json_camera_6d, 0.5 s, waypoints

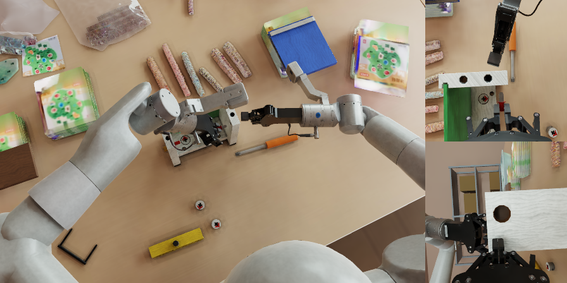R 79 -61 1021, -100 1 0, 1 29 96, 0. L 6 -31 1003, 46 8 88, 35 90 -27, 7. Camera 1126, 0 -28 -96
{"right": {"position": [0.079, -0.061, 1.021], "rotation": [-0.010, -0.957, 0.290, 0.007, 0.289, 0.957], "gripper": 0.000}, "left": {"position": [0.006, -0.031, 1.003], "rotation": [0.815, -0.433, -0.385, 0.351, 0.898, -0.266], "gripper": 0.007}}

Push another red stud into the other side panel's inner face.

{"right": {"position": [0.072, -0.059, 1.020], "rotation": [-0.008, -0.957, 0.290, 0.006, 0.290, 0.957], "gripper": 0.000}, "left": {"position": [0.016, -0.036, 1.000], "rotation": [0.820, -0.445, -0.360, 0.369, 0.892, -0.261], "gripper": 0.000}}
